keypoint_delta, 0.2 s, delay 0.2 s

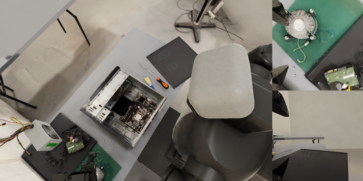R 436 845 495, -78 10 62, 7 100 -6, 92. L -216 895 -96, -2 99 11, -10 -11 99, 92. Camera 985, 0 93 35, 100 0 0

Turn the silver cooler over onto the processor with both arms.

R500500500 L490512458502515473506489472
